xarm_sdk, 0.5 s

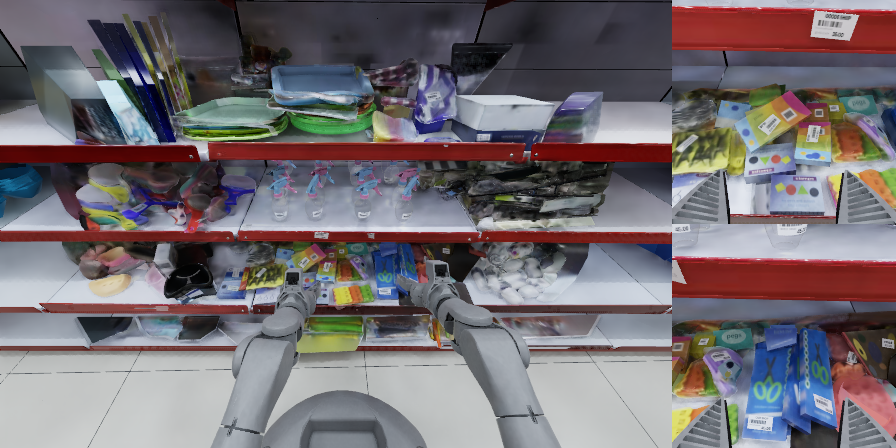R 548 -231 -51, 80 1 -60, 1 -100 0, 92. L 527 132 -64, 79 1 -62, 1 -100 0, 93. Camera 56 27 611, 75 0 -66, 0 -100 0
right.set_servo_cartesian([547.9, -230.8, -51.3, 179.6, -53.2, 1.1])
right.set_gripper_position(650)
left.set_servo_cartesian([527.4, 131.9, -64.5, -179.6, -52.0, 0.1])
left.set_gripper_position(656)

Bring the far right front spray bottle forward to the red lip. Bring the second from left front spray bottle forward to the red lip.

right.set_servo_cartesian([636.6, -230.5, 30.1, 180.3, -66.3, 0.5])
right.set_gripper_position(664)
left.set_servo_cartesian([623.8, 111.2, 23.3, -180.2, -65.8, 1.0])
left.set_gripper_position(665)
